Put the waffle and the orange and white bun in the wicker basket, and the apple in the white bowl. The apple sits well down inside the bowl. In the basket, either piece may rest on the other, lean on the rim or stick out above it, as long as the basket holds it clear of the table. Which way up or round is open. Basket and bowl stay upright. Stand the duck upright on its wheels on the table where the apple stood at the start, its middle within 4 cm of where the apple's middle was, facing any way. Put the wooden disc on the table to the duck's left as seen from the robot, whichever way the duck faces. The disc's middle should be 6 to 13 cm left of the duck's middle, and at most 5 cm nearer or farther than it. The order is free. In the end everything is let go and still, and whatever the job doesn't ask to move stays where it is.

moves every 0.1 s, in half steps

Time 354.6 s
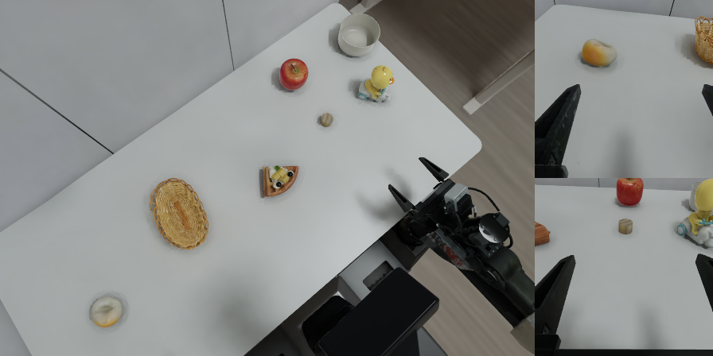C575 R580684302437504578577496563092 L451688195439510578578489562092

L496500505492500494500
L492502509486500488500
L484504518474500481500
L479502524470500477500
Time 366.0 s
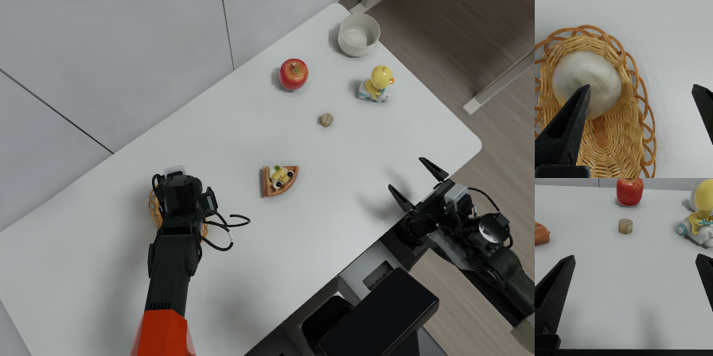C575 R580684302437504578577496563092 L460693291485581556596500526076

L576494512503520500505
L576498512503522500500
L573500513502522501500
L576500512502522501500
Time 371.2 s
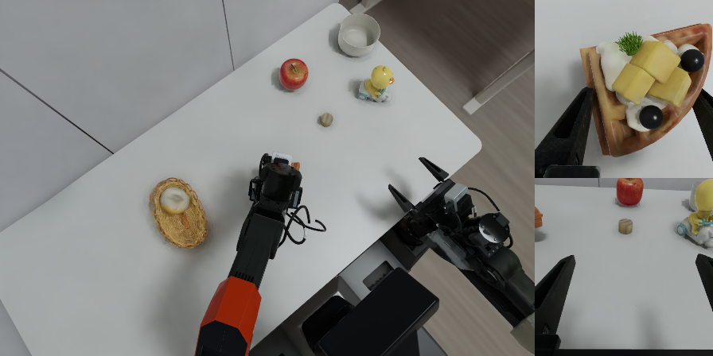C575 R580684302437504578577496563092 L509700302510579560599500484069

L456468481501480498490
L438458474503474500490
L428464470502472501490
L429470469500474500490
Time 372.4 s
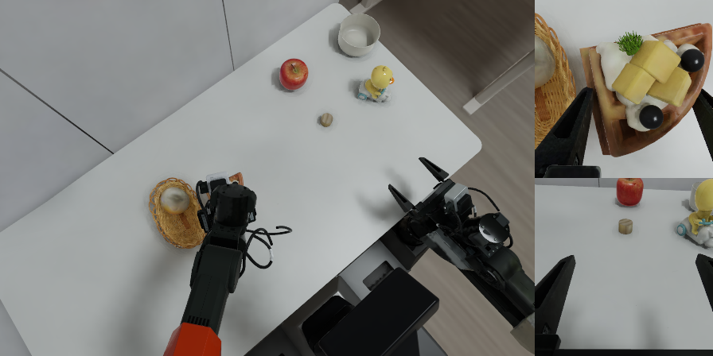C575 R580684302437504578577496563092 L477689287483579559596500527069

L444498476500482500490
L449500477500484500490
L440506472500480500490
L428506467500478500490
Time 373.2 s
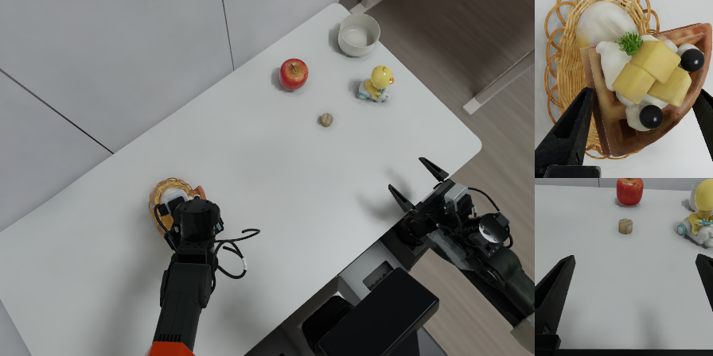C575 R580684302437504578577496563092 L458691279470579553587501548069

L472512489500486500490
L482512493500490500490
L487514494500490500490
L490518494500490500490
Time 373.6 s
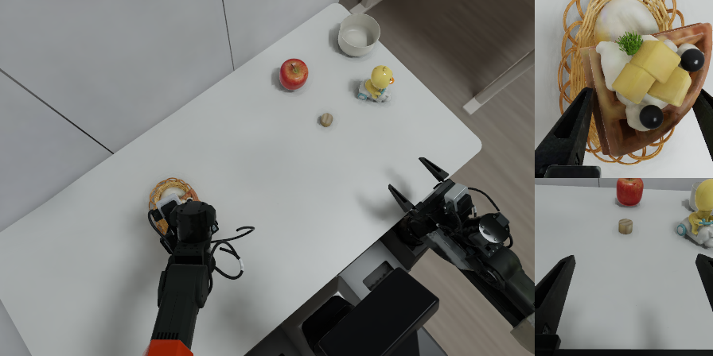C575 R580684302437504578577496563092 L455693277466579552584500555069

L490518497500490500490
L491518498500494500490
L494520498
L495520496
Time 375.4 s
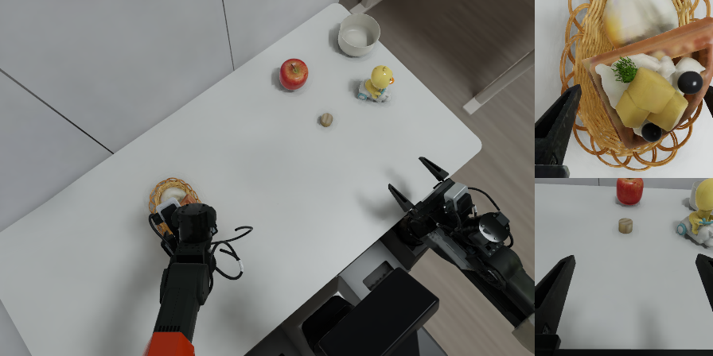C575 R579683303437506578577496563092 L454697276464580548582502558090

R478476526480500483500 L489430485504498501500
R472476536474500481500 L479428469509496502500
R469482539473500479500 L474440457506496502500
R458484543473498479500 L469462447506496502500
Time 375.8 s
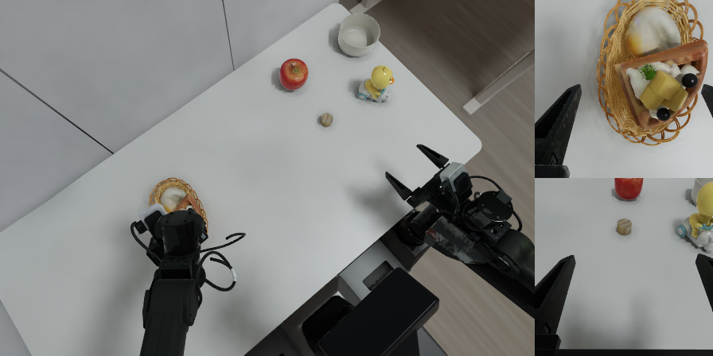C575 R575676308439520576577496563092 L450684271462577551581500559090

R453484552473498479500 L464482438505496504500
R451486558473500479500 L460492429503494503500
R476496550480508483500 L475492455
R465502544482502484500 L475494455504496501500
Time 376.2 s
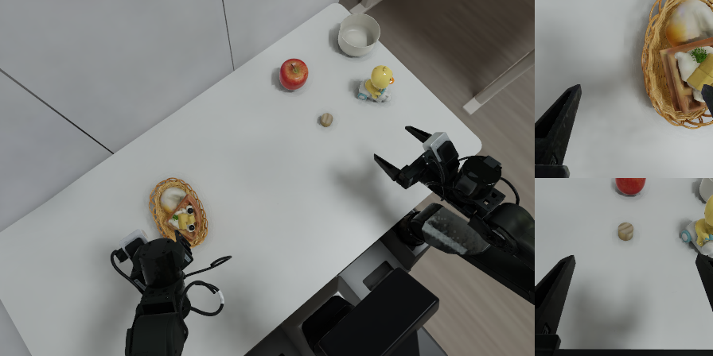C575 R568672316441535573577496564092 L444683260459576551579501562090

R458500549482500487500 L470498448506496502500
R447492560482498487500 L460498429503494503500
R462502544485500490500 L474494454
R464508545485500490500 L474494454503496503500
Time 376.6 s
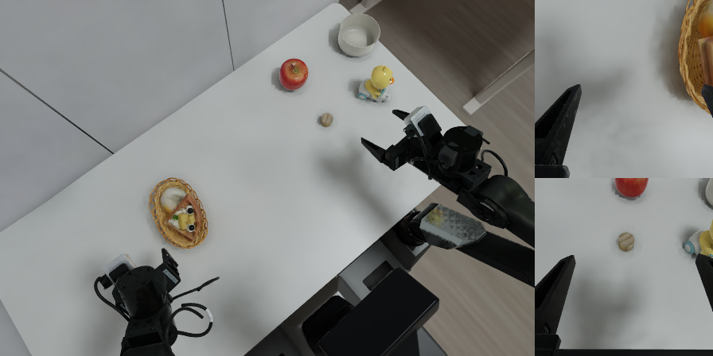C575 R561670324443544570577497564092 L438682250457574551577501564090

R459508551483500489500 L470498446505496504500
R450502565485502490500 L462496431506494502500
R464510545488500490500 L474494454506496502500
R464520545488500490500 L474496454503494503500
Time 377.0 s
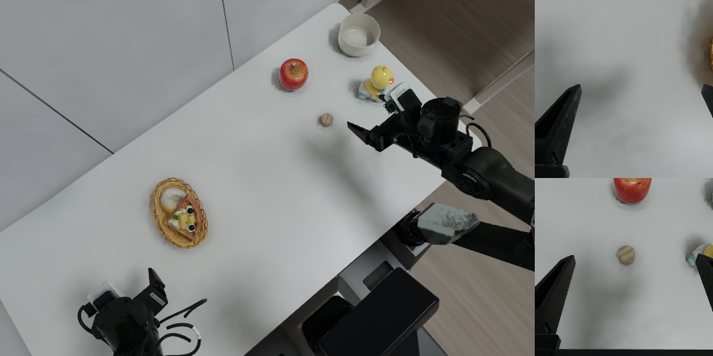C575 R554669333446551567577498564092 L432682239455572552576501565090

R459516551487500491500 L470498446503496503500
R450512562487500491500 L461496432505492504500
R464518545489502491500 L472494453506494502500
R464524545489502491500 L488496480
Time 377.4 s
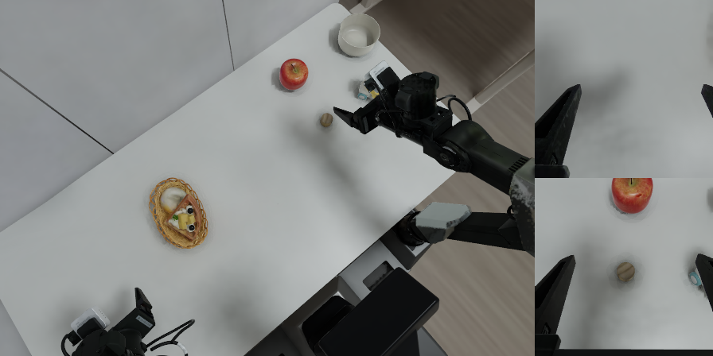C575 R547669342448556564577498564092 L427682230452571552574500568090

R456526552488500492500 L497498497
R447520565490500494500
R447534565487500491500
R448542564487500491500
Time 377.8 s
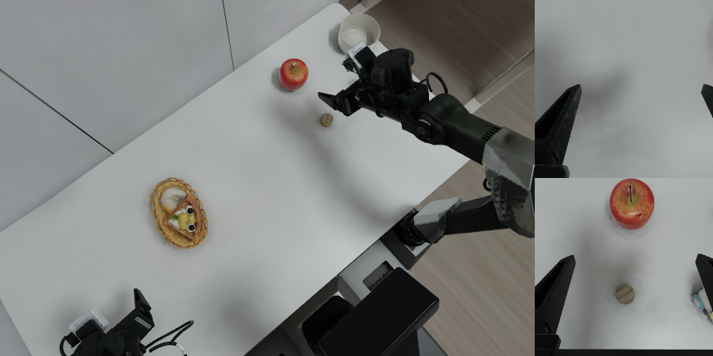C575 R539671352450561562577498564092 L427682230452571552574500568090

R448544564487500491500
R465536541490500494500
R465538541491502495500
R460540547491502495500
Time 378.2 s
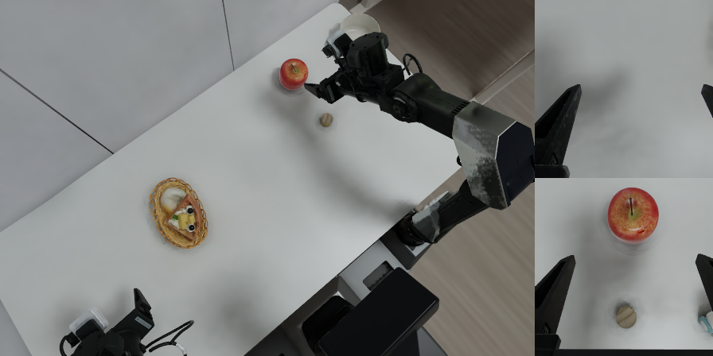C575 R532675361452565559577499564092 L427682230452570552574500567090

R455536556492500494500
R469538539492500494500
R474540533491500495500
R477534527493500496500
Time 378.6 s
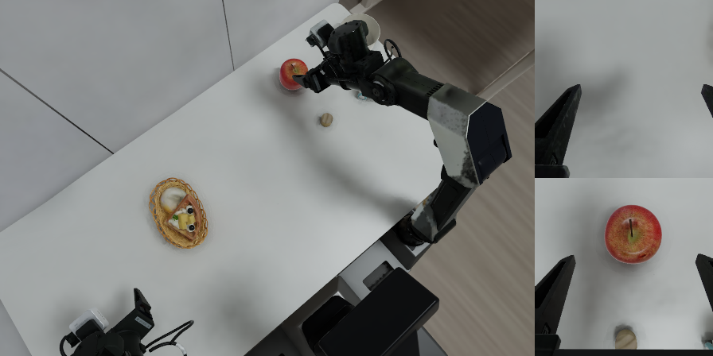C575 R526680368454568557577499563092 L427682230452570552574500567090

R477526527
R481526523
R484524518495500496500
R487518515
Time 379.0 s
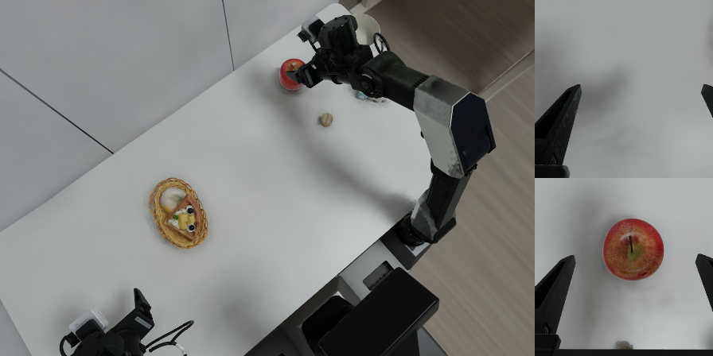C575 R523682372454569556577500563092 L427682230452570552574500567090

R488516514
R490516512
R490514512
R491512513497500497500
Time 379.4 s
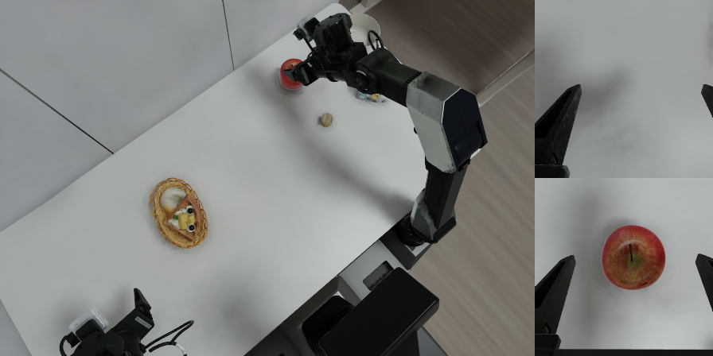C575 R521684374455570556577500563092 L427682230452570552574500567090

R494510508
R496508505
R499506502
hold
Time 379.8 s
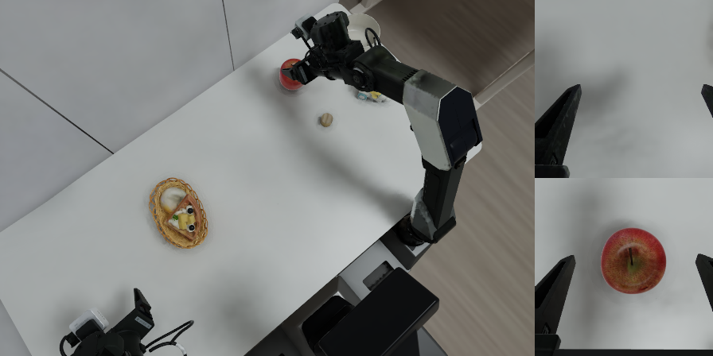C575 R520685375455571555577500563092 L427682230452570552574500567090

hold
hold
R499522502
R499542502
R497564503
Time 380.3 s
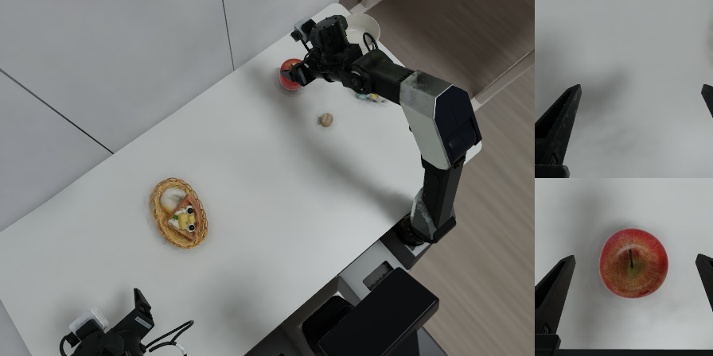C575 R520689375455570556577500563092 L427682230452570552574500567090

R496572505
R495564506
R495556506
R496542505
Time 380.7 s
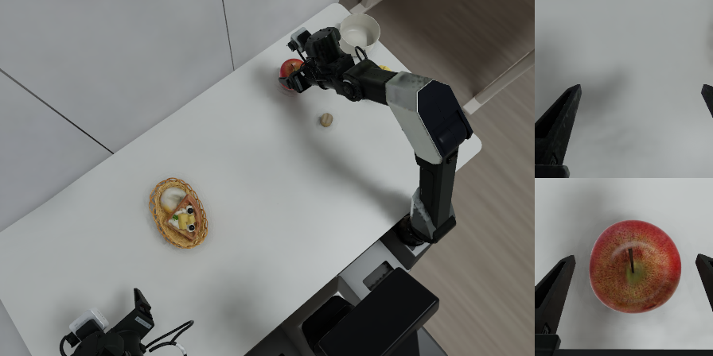C575 R519698377455570555577500563092 L427682230452570552574500567090

R497532503
R498520499498500499460
R498510499500500500460
R498504499499500502460
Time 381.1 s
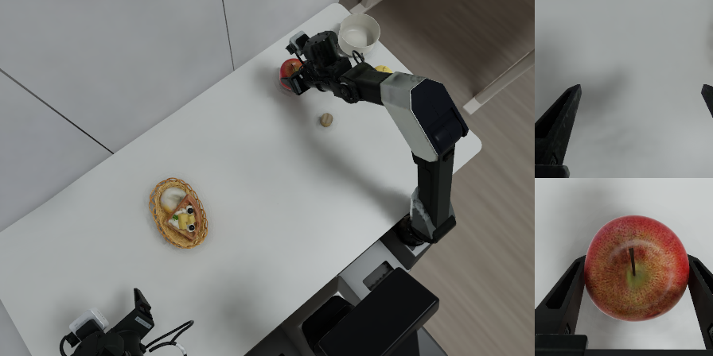C575 R519701377455571555577500563071 L427682230452570552574500567090

R501502498499500502460
R501502498500500500460
R501502498500500500460
R501486498
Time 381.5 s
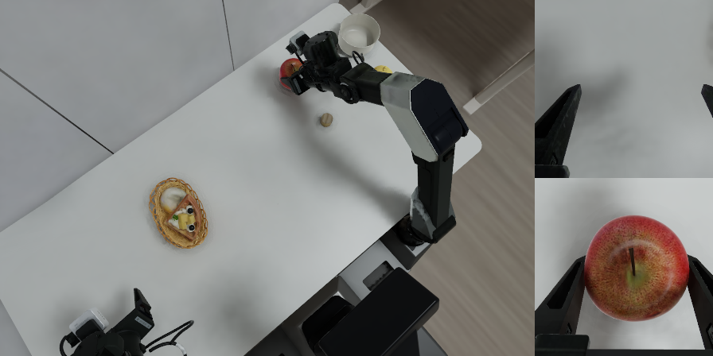C575 R519701377455570555577500563070 L427682230452570552574500567091

R501468498
R500442500
R497418503
R495432506505500504490
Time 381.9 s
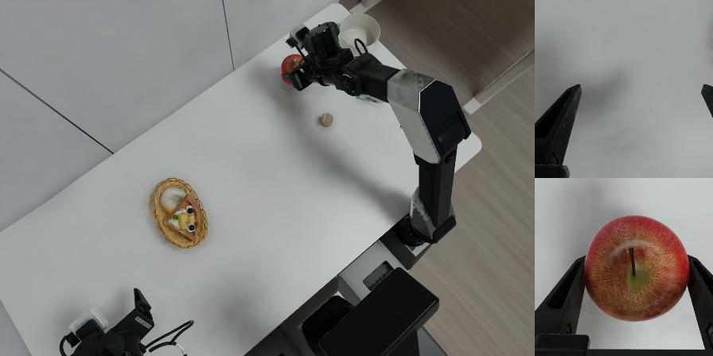C575 R519694376456572554577500563070 L427682230452570552574500567091

R496460505505500504490
R499486502
R500496500
R499496502
R499496502
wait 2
R520482514502506501490
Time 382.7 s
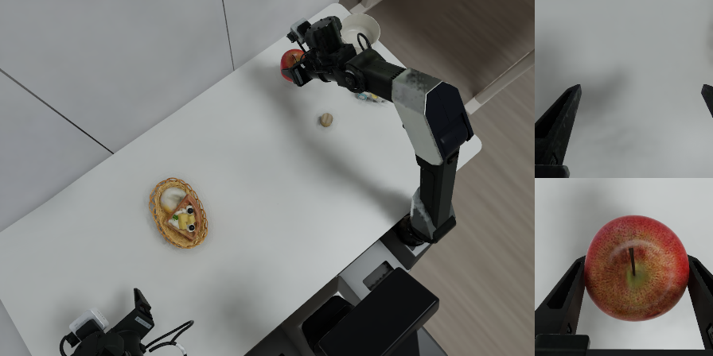C575 R519691377456571554578500563070 L427682230452570552574500567091

R539468528502510501490
R556460542502514501490
R563456549502516501490
R566460549502516501490
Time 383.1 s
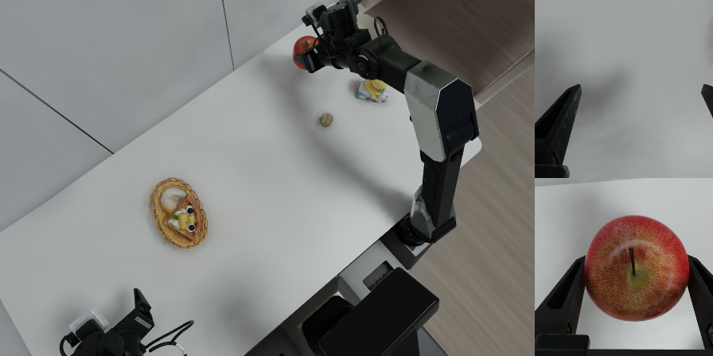C575 R528685384460572557583500556070 L427682230452570552574500567091

R547474535502510501490
R547484535503510500490
R556490540501512498490
R565488547500514500490
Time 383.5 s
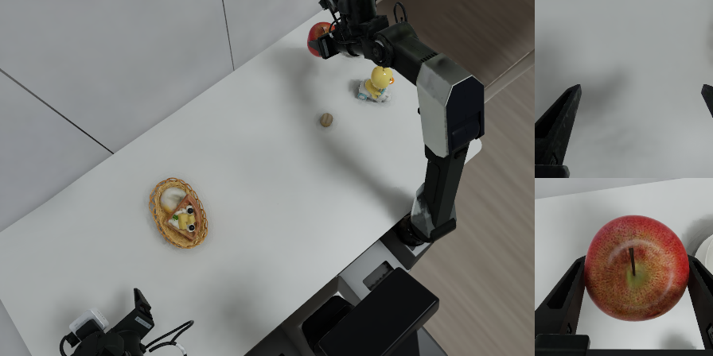C575 R537681390464571561586500550070 L427682230452570552574500567091

R550492537500512500490
R550500537500510500490
R556506540500510500490
R569506548500514500490
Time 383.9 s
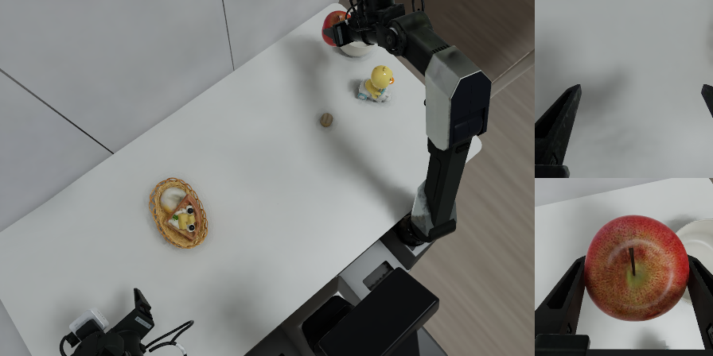C575 R547680397468570564590501544070 L427682230452570552574500567091

R554506538498512499490
R551516536500512497490
R553526540500512497490
R562534545498514499490
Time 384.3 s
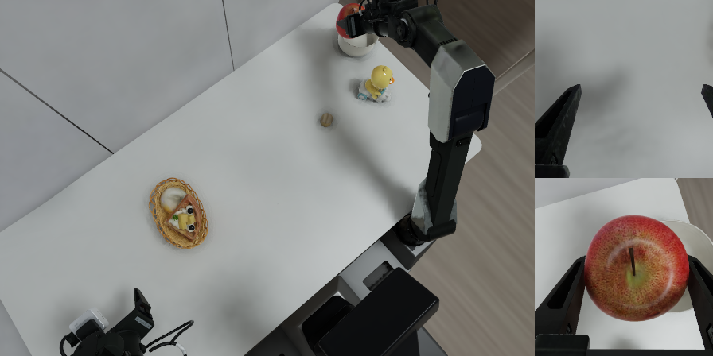C575 R557682404473570566593500537070 L427682230452570552574500567091

R546528532498512499490
R535538524500512500490
R526546519500512500490
R527550515498512499490
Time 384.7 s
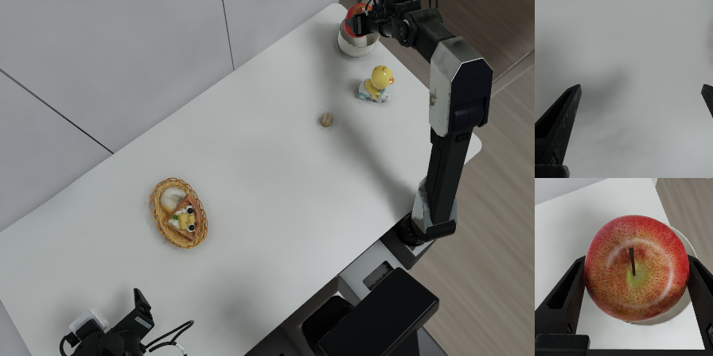C575 R563688409478570568595500531070 L427682230452570552574500567091

R521538510497508497490
R512534505
R506530505500504500490
R506530502
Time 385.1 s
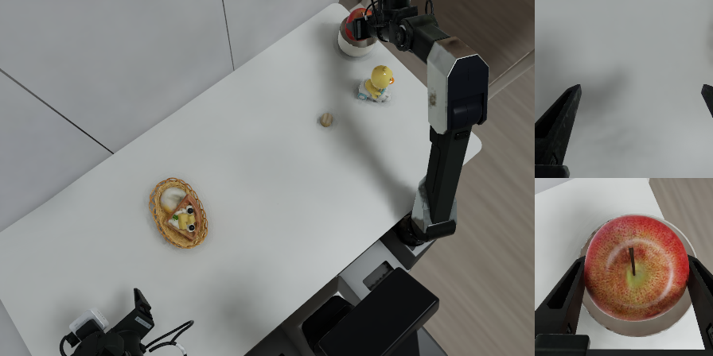C575 R564694410480570568596500528070 L427682230452570552574500567091

R507528501
R507524501498504499490
R506516502
R503514500
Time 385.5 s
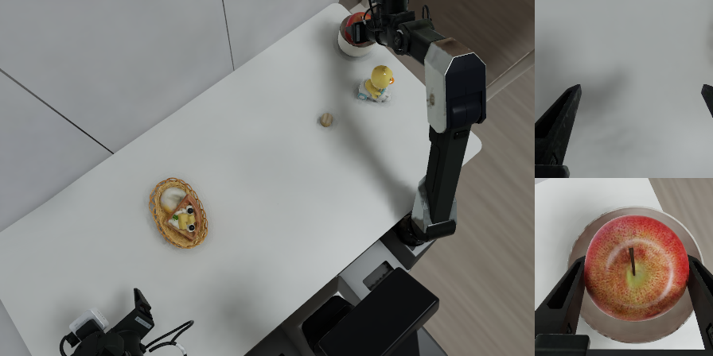C575 R565697410481570568596500527070 L427682230452570552574500567091

R502516501
R503520500
R503516500
R503510500498500499514
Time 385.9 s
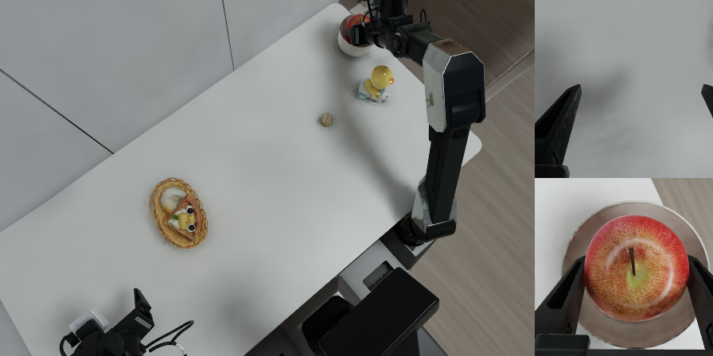C575 R565699410481571568596500526070 L427682230452570552574500567091

R502506501498500499510
R500504500500500500508
hold
R501504498
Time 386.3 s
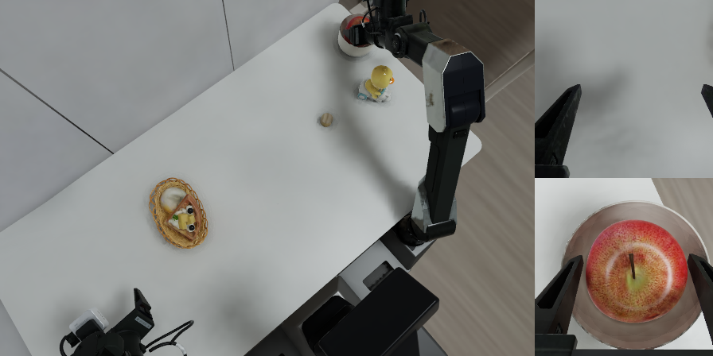C575 R565699410481571568596500526079 L427682230452570552574500567091

hold
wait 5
R502476501
R500454500
R505428485503498500500
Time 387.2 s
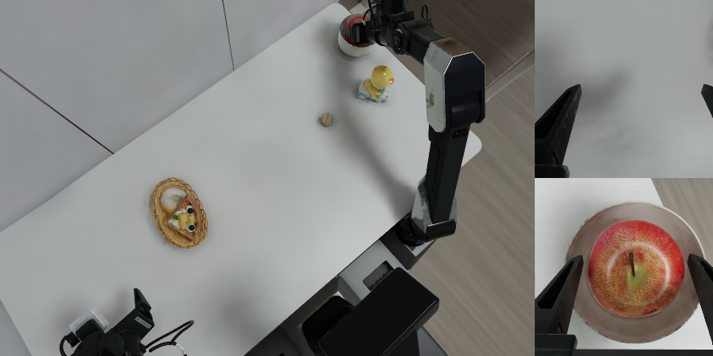C575 R565697409481572567596500526079 L427682230452570552574500567091

R509410465504496501500
R513420445506494502500
R515432434509492502500
R516452432507494501500
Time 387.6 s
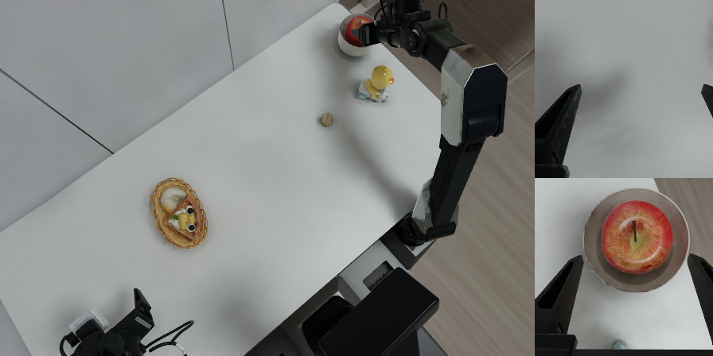C575 R567687400479572567595500530079 L427682230452570552574500567091

R516458429506494502500
R516458426507492504500
R516462429506494502500
R519460429507494501500
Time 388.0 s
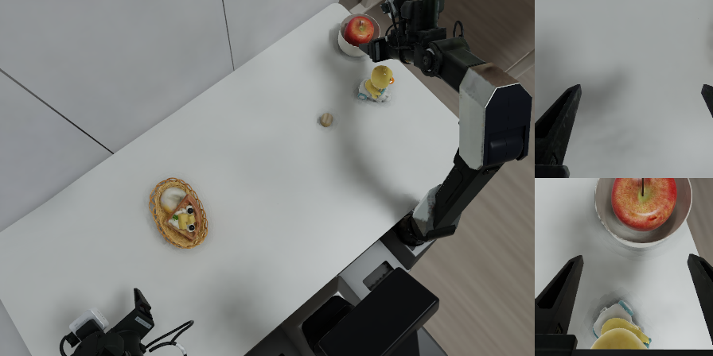C575 R570684387475571566594501535079 L427682230452570552574500567091

R516462429509492502500
R516466432507494504500
R511470457506496502500
R509474465507496501505
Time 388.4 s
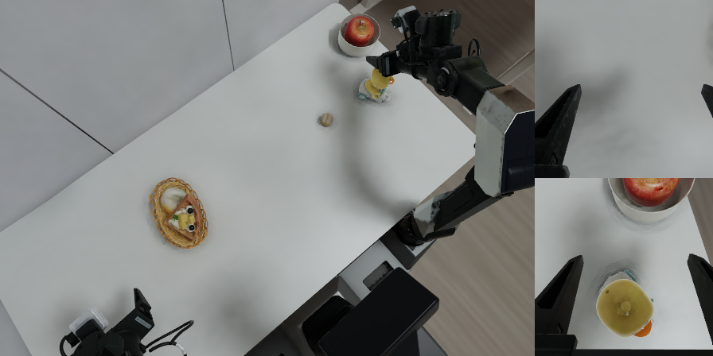C575 R572680377472569567592501538080 L427682230452570552574500567091

R507480467504496501505
R507486464
R506484471
R505486475503498500500
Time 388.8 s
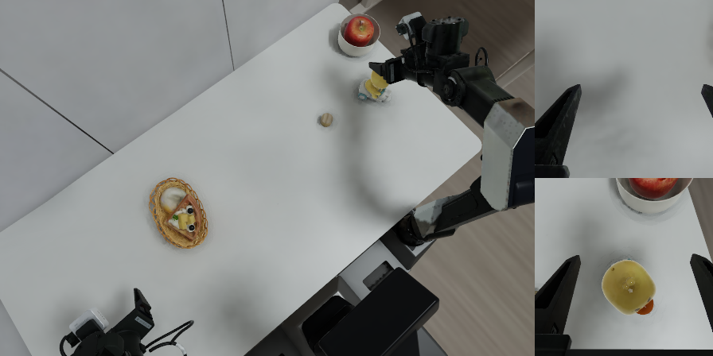C575 R573678372471568567592500540084 L427682230452570552574500567091

R505490478
R506490481503498500500
R504492483
R504492483502498501500
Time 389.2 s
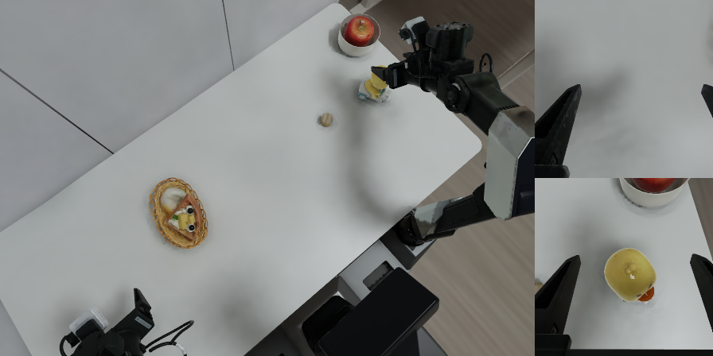C575 R574677368470568567591500541084 L427682230452570552574500567091

R503492484
R503494490
R501496496
hold
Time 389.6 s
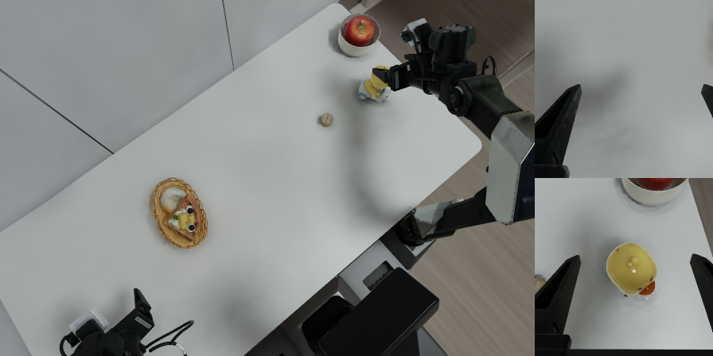C575 R574677367469567568591500541084 L427682230452570552574500567091

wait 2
R498518496
R497538495
R496554499
R493560505
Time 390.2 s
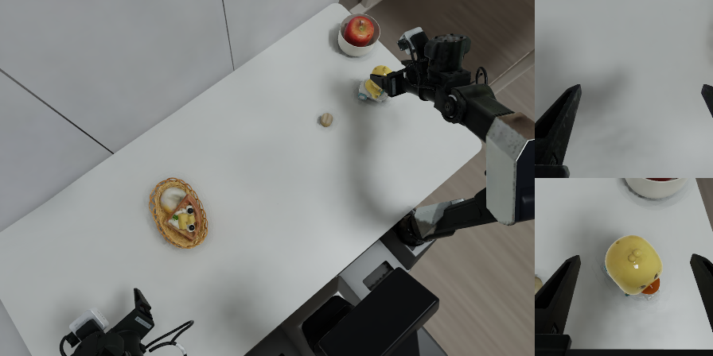C575 R574682367469566568591500542084 L427682230452570552574500567091

R494556508
R495554509
R495540509
R496530507
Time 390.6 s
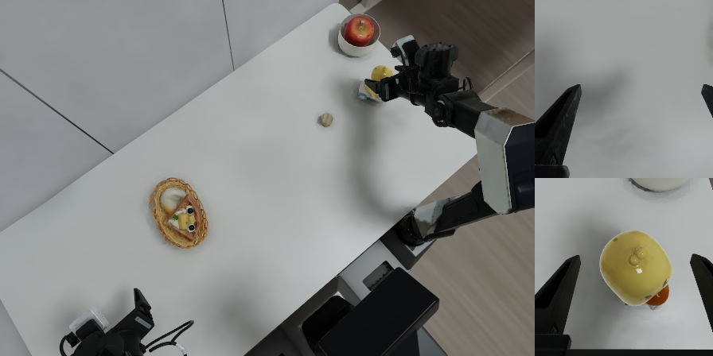C575 R573690368469566568591500542084 L427682230452570552574500567091

R497520503498500499460
R499510502498500499460
R499506502498500499460
R499502502500500500460
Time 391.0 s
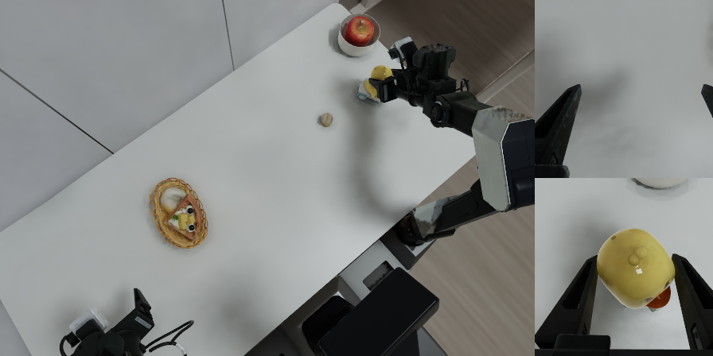C575 R573691368469567568591500542054 L427682230452570552574500567091

R499504502500500500460
R499502502500500500460
R499486502
R499470502
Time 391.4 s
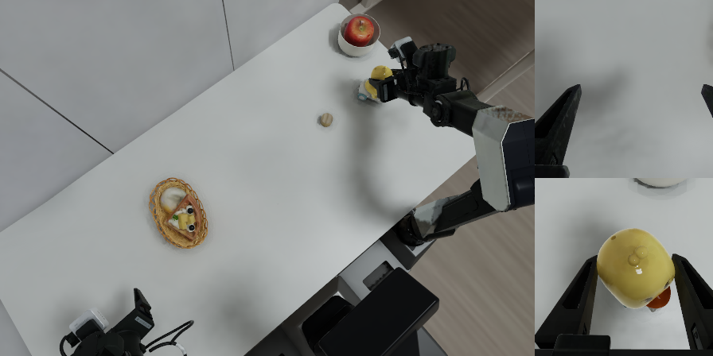C575 R573691368469568567591500542054 L427682230452570552574500567091

R499442502
R499422504
R498434506506500502490
R498460506507500501490
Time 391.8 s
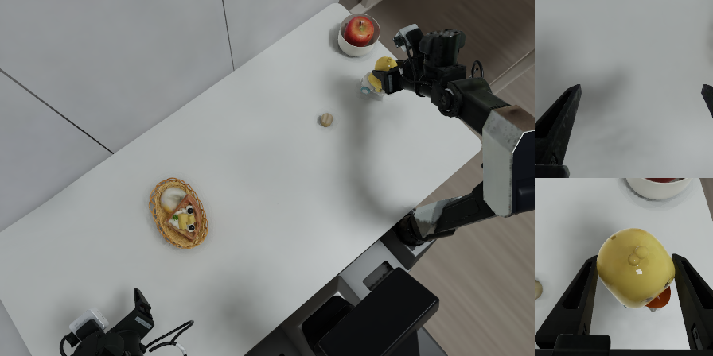C575 R573682368469568566591500542054 L427682230452570552574500567091

R502486501
R500492500
R500490500
R502490501
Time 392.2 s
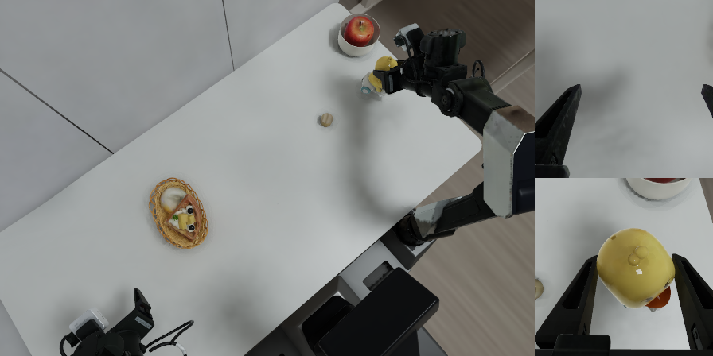C575 R573682368469568566591500542054 L427682230452570552574500567091

R502492501
R499494502
R499496502
hold
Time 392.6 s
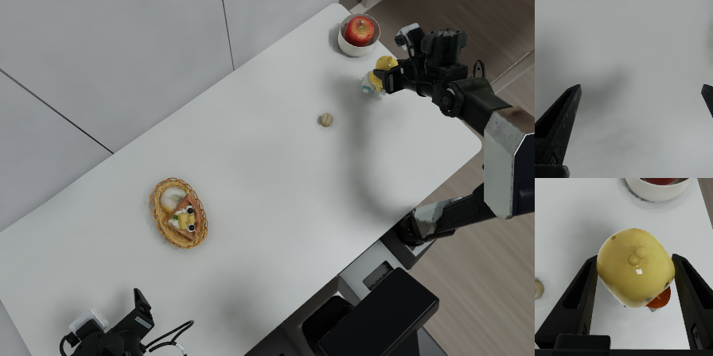C575 R573681368469568567591500542054 L427682230452570552574500567091

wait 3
R478502505500498500490
R454502508500494500490
R428506510499490502490
R419514512497488500490
